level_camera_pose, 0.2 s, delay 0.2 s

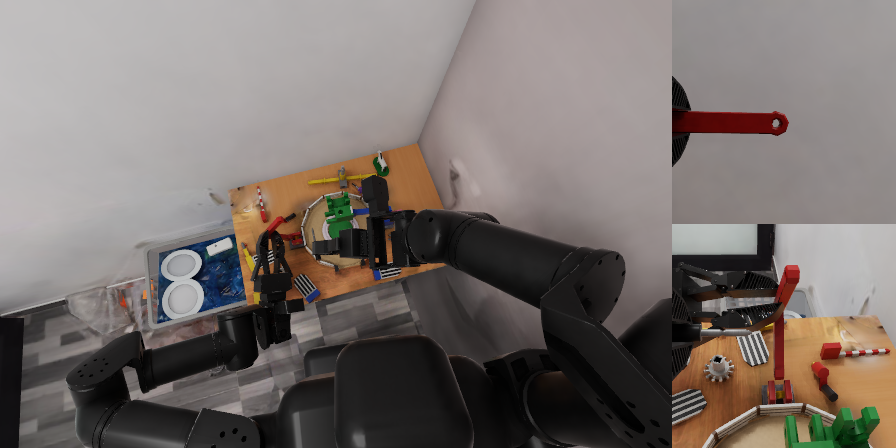R -45 690 168, -71 70 9, 71 69 14, 12. L -177 760 222, -8 -20 98, 82 54 18, 14. Camera 908, -1 95 31, 100 1 0
R489672292429570509571569514012 L456690305492480598582554518014

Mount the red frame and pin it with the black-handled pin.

R489672292429570509571569514000 L457691306492479598582554518000
